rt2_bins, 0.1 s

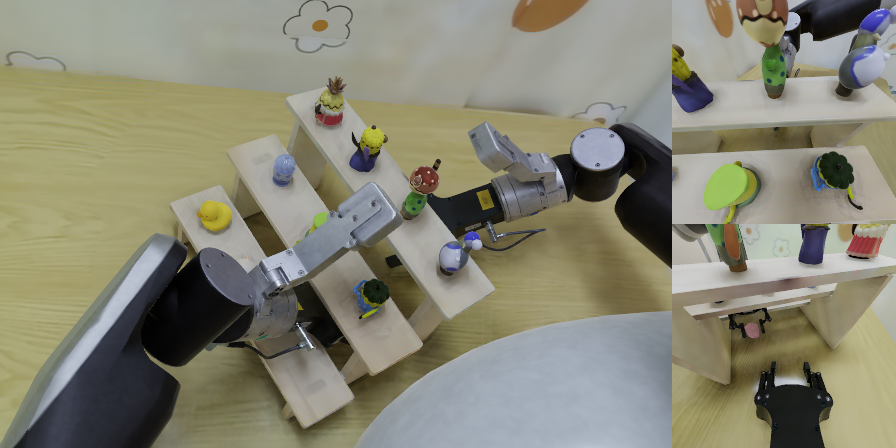R 413 -85 34, -8 87 -48, 100 9 1, 51. L 321 0 40, 31 -67 -67, -91 -42 0, 34. Camera 4 202 701, 52 -26 -81, -15 -96 22

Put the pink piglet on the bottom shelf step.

0 128 128 128 128 128 128 67 128 127 128 128 128 128 255
